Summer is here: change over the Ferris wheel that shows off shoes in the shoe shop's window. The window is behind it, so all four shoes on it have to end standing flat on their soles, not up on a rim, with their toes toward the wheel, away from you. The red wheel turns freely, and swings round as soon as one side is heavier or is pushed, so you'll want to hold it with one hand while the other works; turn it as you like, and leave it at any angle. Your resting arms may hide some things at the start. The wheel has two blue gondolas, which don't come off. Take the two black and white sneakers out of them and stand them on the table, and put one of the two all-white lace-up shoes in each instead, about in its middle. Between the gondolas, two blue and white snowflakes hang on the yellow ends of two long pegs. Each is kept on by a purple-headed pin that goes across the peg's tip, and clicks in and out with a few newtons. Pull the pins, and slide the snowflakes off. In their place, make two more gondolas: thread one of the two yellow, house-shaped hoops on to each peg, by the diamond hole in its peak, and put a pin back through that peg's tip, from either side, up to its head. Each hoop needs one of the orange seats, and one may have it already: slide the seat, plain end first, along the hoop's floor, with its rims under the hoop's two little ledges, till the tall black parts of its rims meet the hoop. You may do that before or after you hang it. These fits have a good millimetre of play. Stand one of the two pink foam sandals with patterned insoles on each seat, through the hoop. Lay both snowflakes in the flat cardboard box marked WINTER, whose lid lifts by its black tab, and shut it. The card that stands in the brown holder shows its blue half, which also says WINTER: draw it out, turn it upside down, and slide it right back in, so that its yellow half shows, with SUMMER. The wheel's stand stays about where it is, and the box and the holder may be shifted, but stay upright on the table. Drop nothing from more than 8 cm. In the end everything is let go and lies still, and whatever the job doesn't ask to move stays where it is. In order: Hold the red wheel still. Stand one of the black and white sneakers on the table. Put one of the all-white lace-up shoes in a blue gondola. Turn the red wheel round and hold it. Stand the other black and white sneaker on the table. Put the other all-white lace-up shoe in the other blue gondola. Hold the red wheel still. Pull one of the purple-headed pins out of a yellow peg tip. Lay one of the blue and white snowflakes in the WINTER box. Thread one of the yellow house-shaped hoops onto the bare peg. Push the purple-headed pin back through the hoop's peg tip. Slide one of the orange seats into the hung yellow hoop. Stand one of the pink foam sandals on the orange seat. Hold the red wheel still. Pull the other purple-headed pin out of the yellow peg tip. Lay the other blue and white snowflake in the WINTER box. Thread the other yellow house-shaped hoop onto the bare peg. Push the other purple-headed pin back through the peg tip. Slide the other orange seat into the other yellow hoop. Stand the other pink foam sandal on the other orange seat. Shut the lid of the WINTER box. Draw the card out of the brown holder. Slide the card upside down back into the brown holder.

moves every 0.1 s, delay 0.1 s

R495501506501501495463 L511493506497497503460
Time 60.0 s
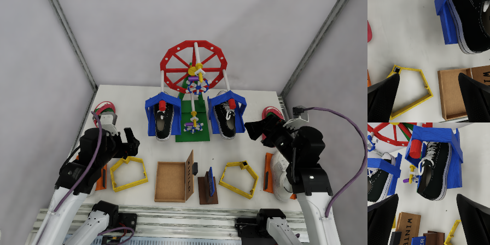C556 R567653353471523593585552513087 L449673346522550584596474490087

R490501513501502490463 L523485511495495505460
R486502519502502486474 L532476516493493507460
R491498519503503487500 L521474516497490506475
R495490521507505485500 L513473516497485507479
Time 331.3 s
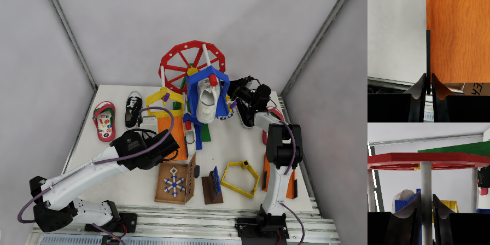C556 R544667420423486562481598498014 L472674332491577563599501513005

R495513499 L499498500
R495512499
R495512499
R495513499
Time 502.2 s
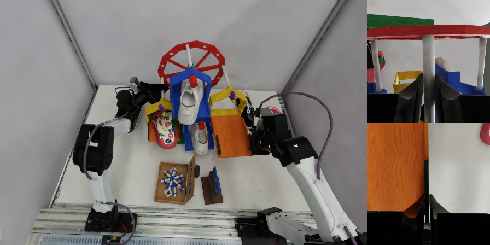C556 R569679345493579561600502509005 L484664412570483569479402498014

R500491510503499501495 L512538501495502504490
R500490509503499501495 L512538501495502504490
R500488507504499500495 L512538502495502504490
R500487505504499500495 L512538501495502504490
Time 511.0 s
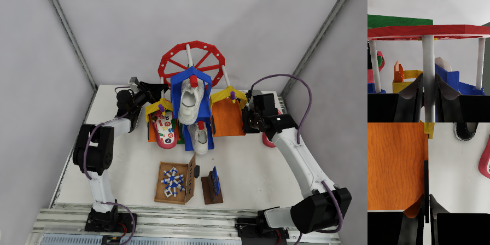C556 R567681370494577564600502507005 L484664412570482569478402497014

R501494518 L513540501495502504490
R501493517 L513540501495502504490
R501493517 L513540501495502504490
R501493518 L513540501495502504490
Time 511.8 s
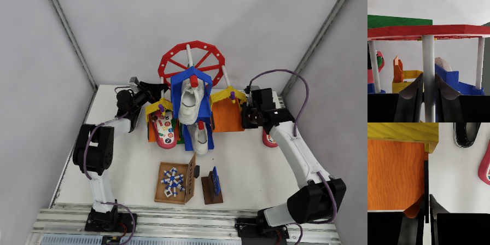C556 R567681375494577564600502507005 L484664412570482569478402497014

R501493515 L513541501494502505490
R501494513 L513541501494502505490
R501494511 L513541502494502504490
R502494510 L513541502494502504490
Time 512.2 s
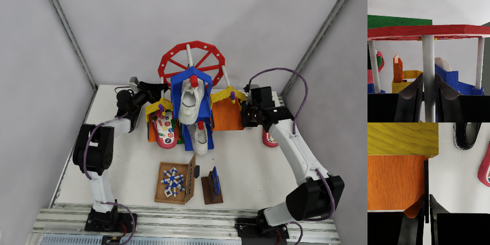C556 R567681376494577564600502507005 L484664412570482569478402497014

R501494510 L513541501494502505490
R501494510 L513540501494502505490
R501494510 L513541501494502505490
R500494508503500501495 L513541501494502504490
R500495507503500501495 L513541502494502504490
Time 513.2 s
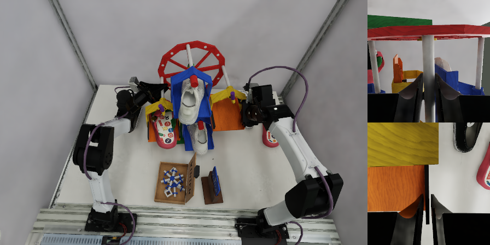C556 R567679379492576565600502509037 L484664412570482569478402497014

R502500487497500499500 L513541502494502505490
R504490475496500499500 L513541501494502505490
R505479466496500499500 L513541501494502505490
R508471458496501498500 L513541501494502504490
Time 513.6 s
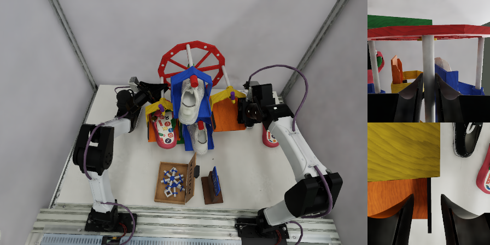C556 R567678379492575565600502509039 L484664412570482569478402497014

R512465452497501496500 L513541502494502504490
R521472450499504490500 L513541502494502505490
R530483450500506483500 L513541502494502505490
R538499459500508480500 L514546501495502499490
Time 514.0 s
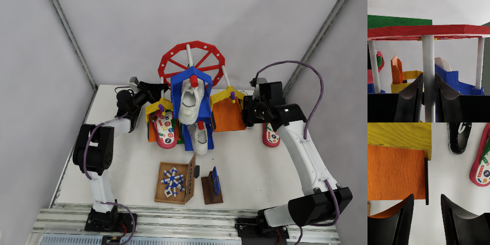C556 R570665371496571571600498507039 L484664412570482569478402497014

R544514468501509479500 L515552501495502494490
R545531484500509482500 L516557501496502489490
R542538500502508487500 L517560501496502488490
R538534510504507490500 L517558500496501489490
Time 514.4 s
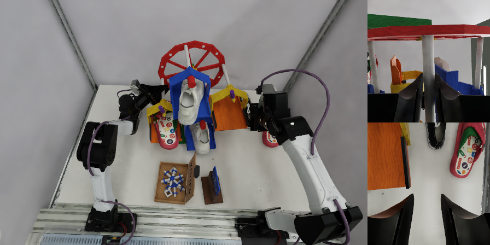C556 R580670367511568573599484500039 L484667412567472568466406495014

R533532515506505493500 L515553500495501494490
R529529517508504495500 L514547499494501499490
R528531519508504496500 L512543500494501503490
R521524512506502497500 L511542500494501505490
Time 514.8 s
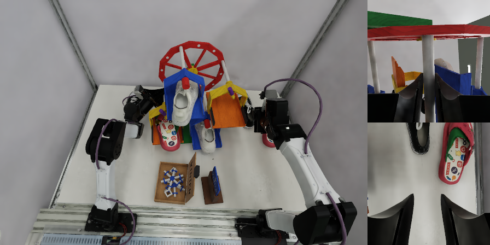C556 R589680373519562576598480492039 L485670412564466568458410494014

R518525514506502498500 L512542499494501506490
R518530516505501499500 L512542499494501506490
R522538518505502499500 L512542499494501506490
R518535512 L512542499494501505490
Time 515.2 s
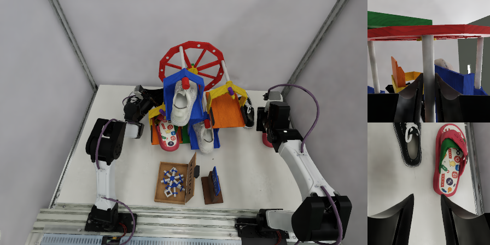C556 R595686380522556580597480487039 L485670412564466568457410494014

R517533512503501499500 L512542499494501506490
R517529515505501499500 L512542499494501506490
R521533516506502499500 L512542499494501506490
R518533510503502499500 L512542499494501506490
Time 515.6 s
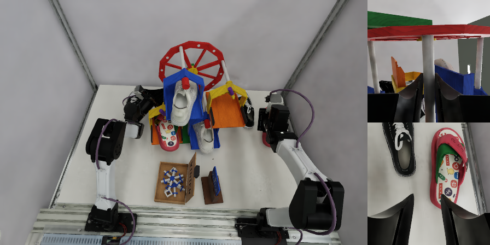C556 R601694386524551583597481484039 L485670412564466569457410494014

R515529508503501499500 L512542499494501506490
R512521507503501499500 L512542499494501506490
R512520506503501499500 L512542499494501506490
R510523502 L512542499494502506490
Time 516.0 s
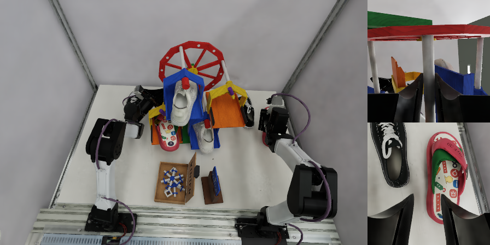C556 R605700392526546585596481480039 L485670412564465569457410494014

R508523498500500499500 L512542499494502506490
R507520496 L512542499494501506490
R506519494499500499500 L511542500494501506490
R506519494 L511542500494501506490
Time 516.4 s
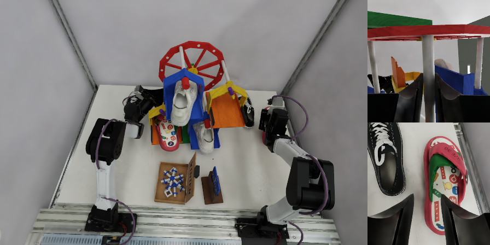C556 R608702395527542587596482479039 L485670412564465569457410494014

R505520493497501499500 L512542499494501506490
R506522492496501500500 L512542499494501506490
R505520490496501500500 L512542499494501506490
R504518488495501500500 L512542499494502506490
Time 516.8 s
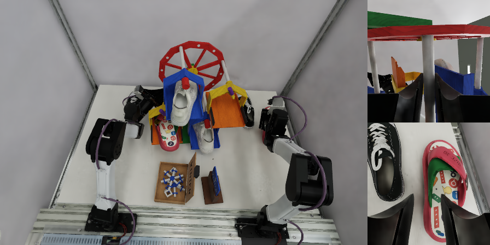C556 R609704396528540587596482478039 L485670412564465569457410494014

R502516487495500500500 L512542499494502506490
R500516487495500500500 L512542499494502506490
R500517487494500500500 L511542500494501506490
R501517486494500500500 L511542500494501506490
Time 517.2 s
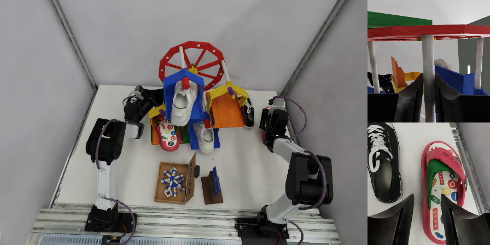C556 R609704396528540587596482478039 L485670412564465569457410494014

R501515488494500500500 L511542500494501506490
R501510491496500500500 L511542500494501506490
R500505494 L511542500494501506490
R499502496 L511542500494501506490
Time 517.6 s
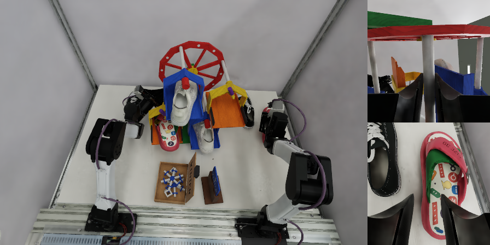C556 R610708394528543586596481478039 L485670412564465569457410494014

R499500498 L511542499494501506490
R500497499 L512542499494501506490
R500496500 L512542499494502506490
R500496501 L512542499494502506490
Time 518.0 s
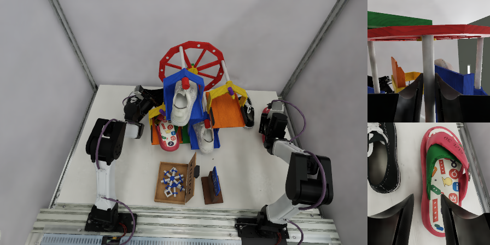C556 R609709393528545585596481479039 L485670412564465569457410494014

R500495501 L512542499494502506490
R500495501 L511542500494501506490
R500495501 L511542500494501506490
R500497501 L511542500494501506490
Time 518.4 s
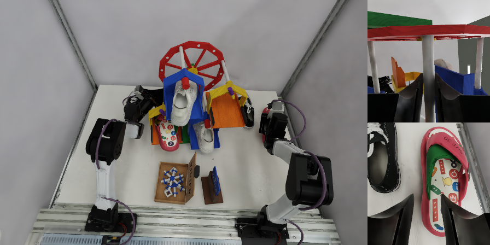C556 R609708393528544585596481479039 L485670412564465569457410494014

L511542500494501506490
L511542500494501506490
L511542500494501506490
R504510505 L511542500494501506490
R509520509 L512542499494501506490
R509520509 L512542499494501506490
R509525511500499500500 L512542499494502506490
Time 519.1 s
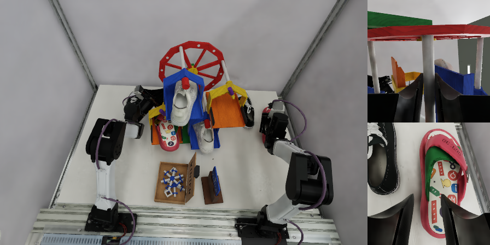C556 R611711394528544585596481478039 L485670412564465569457410494014

R507522512 L512542499494502506490
R506517513502498499500 L512542499494502506490
R506515515 L511542500494501506490
R505510516 L511542500494501506490
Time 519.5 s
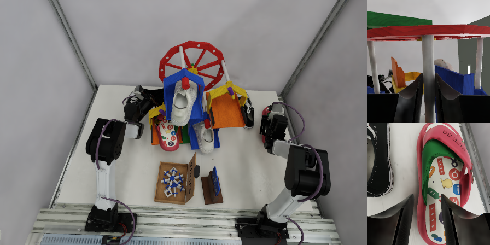C556 R613717395528546584596481479039 L485670412564465569457410494014

R504505518 L511542500494501506490
R504499517503499499500 L511542500494501506490
R504497518504499499500 L511542500494501506490
R504498517504500499500 L511542500494501506490
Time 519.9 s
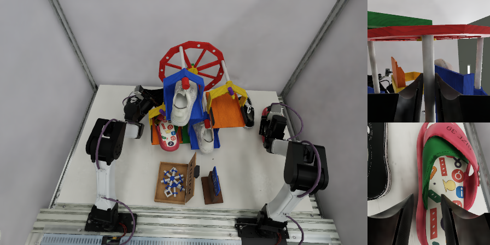C556 R614719397527546584596481480039 L485670412564465569457410494014

R504501518503500499500 L512542499494501506490
R504503518 L512542499494501506490
R504501516 L512542499494502506490
R503499513 L512542499494502506490
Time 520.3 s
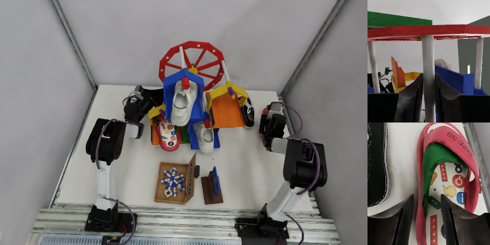C556 R614720400527546585596481480039 L485670412564465569457410494014

R503499510 L512542499494502506490
R503499509 L511542500494501506490
R503499509 L511542500494501506490
R503499509 L511542500494501506490
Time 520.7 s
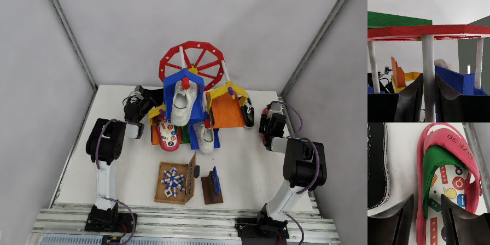C556 R615720400527545585596481480039 L485670412564465569457410494014

R502499508 L511542500494501506490
R501499505 L511542500494501506490
R501498503 L511542500494501506490
R500498501 L511542499494501506490
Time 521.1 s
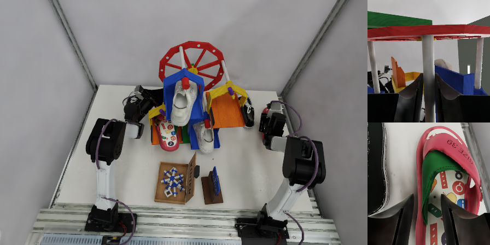C556 R615720402527544586596480479039 L485670412564465569457410494014

R500499501 L512542499494501506490
L512542499494501506490
L512542499494502506490
L512542499494502506490
R500502499 L512542499494502506490
R500502499 L511542500494501506490
R500502499499500501461 L511542500494501506490
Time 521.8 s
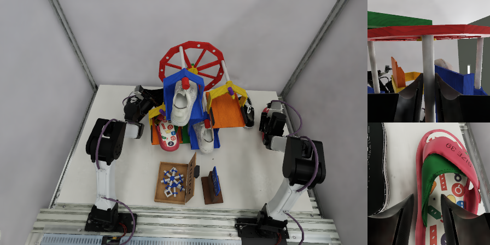C556 R615719403527543586596480479039 L485670412564465569457410494014

R500502499499500501461 L511542500494501506490
R500502499500500501475 L511542500494501506490
R502503497499501500494 L511542500494501506490
R502502498499501500494 L511542499494501506490
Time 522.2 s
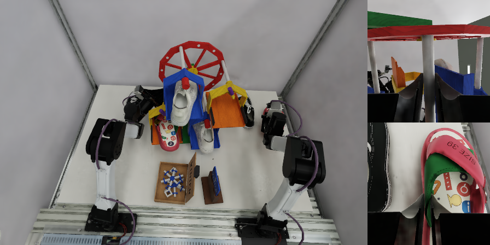C556 R615719403526543586596481481007 L485670412564465569457410494014

R502502498499501500494 L512542499494501506490
R502501498 L511542499494501506490
R502501498 L512542499494502506490
R502502498 L512542499494502506490
R501501498 L512542499494502506490
R501501498 L511542500494501506490
R501501498 L511542500494501506490
R502502498 L511542500494501506490
R501502498 L511542500494501506490
R501501498 L511542500494501506490
R501501498 L512542500494501506490
R501501498 L511542500494501506490
R501501498 L512542499494501506490
R501501498 L512542499494502506490
R501501498 L512542499494502506490
R501501498 L512542499494502506490
R501502498 L511542500494501506490
R501501498 L511542500494501506490
R501501498 L511542500494501506490
R501501498 L511542500494501506490
R501501498 L511542500494501506490
R501501498 L511542499494501506490
R501501498 L511542499494501506490
R501501498 L512542499494501506490
R501501498 L512542499494502506490
R501501498 L512542499494502506490
R501487498 L512542499494502506490
R501472499 L511542500494501506490
R497457495 L511542500494501506490
R491444496503498500493 L511542500494501506490
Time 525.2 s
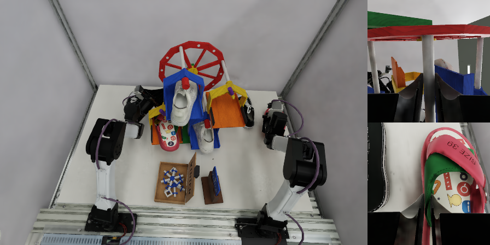C556 R616718399529549582596480478007 L485670412564465569457410494014

R477432490507494499493 L511542500494501506490
R466422485511491498493 L511542500494501506490
R469435493513491499493 L511542500494501506490
R461441487511489498494 L511542499494501506490
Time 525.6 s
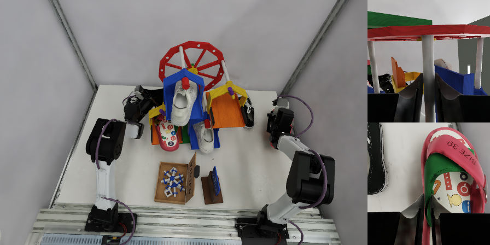C556 R614700391531547583595478477007 L485670412564465569457410494014

R457451481508488499493 L511542499494501506490
R452453470505488499494 L511542499494502506490
R450441466507487498494 L512542499494502506490
R451434467509488498494 L512542499494501506490
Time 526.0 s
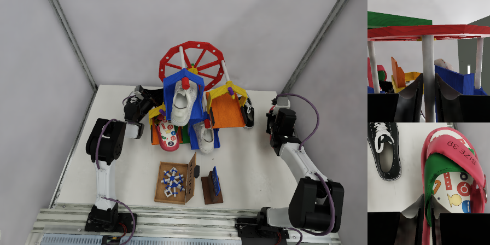C556 R604688381527545585596477482007 L485670412564465569457410494014

R453438466508488498493 L511542500494501506490
R454441467506489498494 L511542500494501506490
R454437468507489498494 L512542499494502506490
R454431468508489499493 L512542500494501506490
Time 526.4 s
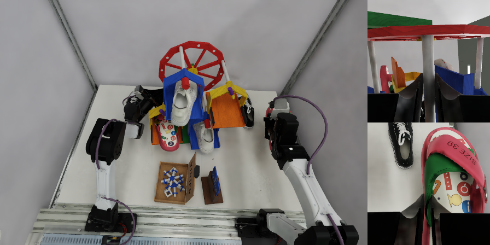C556 R593673367522544587596473489007 L485670412564465569457410494014

R455430467509490500494 L511542500494501506490
R457432465508491500494 L511542500494501506490
R458435464507492501494 L511542499494501506490
R458441463506492502494 L511542499494502506490
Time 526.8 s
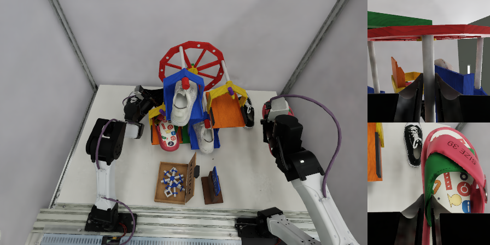C556 R583657356516539590595470496007 L485670412564465569457410494014

R459446462505493503494 L511542499494502506490
R460462465503493505494 L512542499494501506490
R462476468501493508494 L511542500494501506490
R468488477500495508494 L511542500494501506490
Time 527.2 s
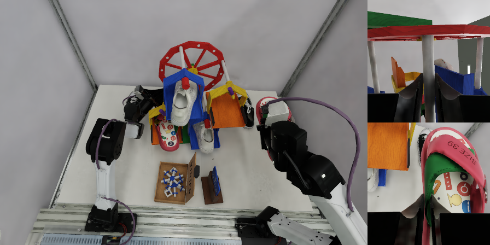C556 R570641341506537593595469506007 L485670412564465569457410494014

R466500480498493511494 L511542499494501506490
R461506482498491513494 L511542500494501506490
R456510481497489516494 L511542499494501506490
R454514482497488517494 L512542499494502506490
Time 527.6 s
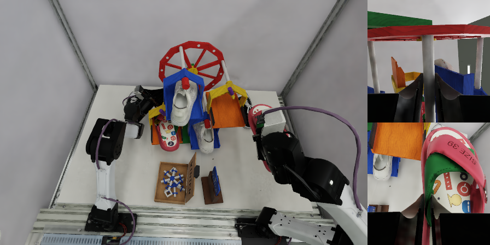C556 R562644333497541591595474515007 L485670412564465569457410494014

R457517485496490515494 L512542499494502506490
R461517487496491514494 L512542499494502506490
R464511490497492514494 L511542500494501506490
R469507493498493512494 L511542500494501506490
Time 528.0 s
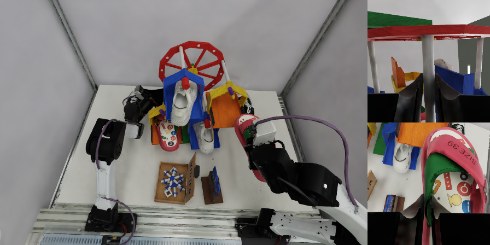C556 R555651329487545589595481523007 L485670412564465569457410494014

R473506498500495511494 L511542500494501506490
R475505502500495510494 L511542500494501506490
R475505504501495509494 L511542500494501506490
R474502506501495510494 L511542500494501506490
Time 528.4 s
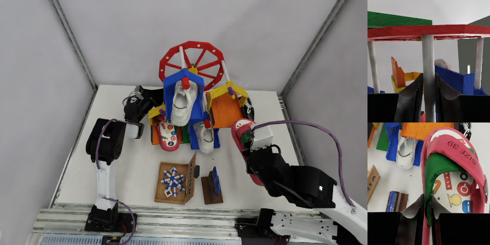C556 R555655328487546588595482524007 L485670412564465569457410494014

R473501506501495510494 L512542499494501506490
R473501507501494510494 L511542499494501506490
R473501507501494509494 L511542499494502506490
R474499505501493509494 L512542499494502506490
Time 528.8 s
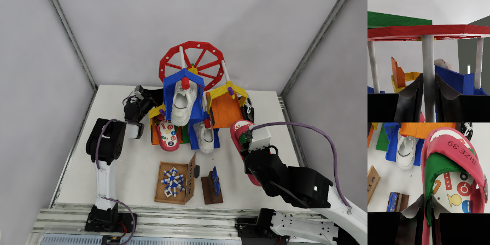C556 R555658329487546588596484522007 L485670412564465569457410494014

R474495504502493509494 L512542499494502506490
R474493503502493509494 L511542500494501506490
R475493503502493508494 L511542500494501506490
R475493503501493508494 L511542500494501506490
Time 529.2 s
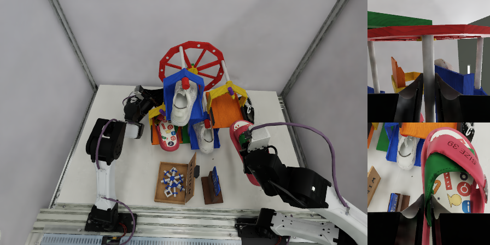C556 R554658329487545588596485523007 L485670412564465569457410494014

R475494502501493508494 L511542500494501506490
R478493502501494507494 L511542500494501506490
R483493502502496507494 L511542500494501506490
R488494502502498505494 L512542499494501506490
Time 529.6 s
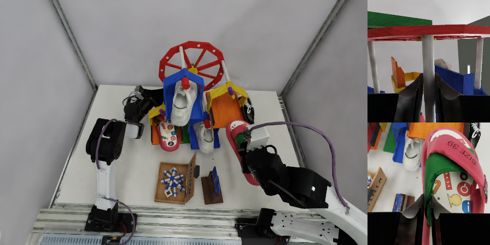C556 R551657330481545587596489527007 L485670412564465569457410494014

R491495502502499503494 L511542499494501506490
R494497501 L511542499494502506490
R497499501 L512542499494502506490
L511542499494502506490
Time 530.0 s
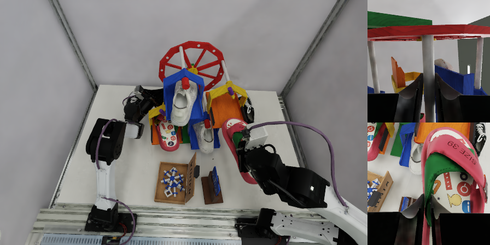C556 R548656330478543588596491528007 L485670412564465569457410494014

R502499500 L511542500494501506490
R503499500 L511542500494501506490
R503500500 L511542500494501506490
R503500500 L511542500494501506490
R503500500 L511542500494501506490
R502500500 L511542500494501506490
R502500500 L511542499494501506490
R502500500 L511542499494502506490
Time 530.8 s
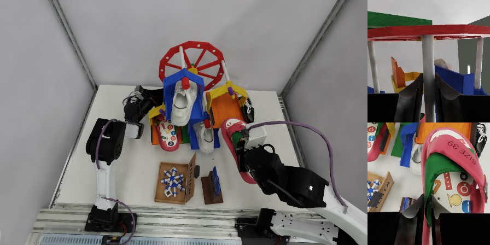C556 R548656330478543588596491528007 L485670412564465569457410494014

L512542499494502506490
L512542499494501506490
L511542500494501506490
L511542500494501506490
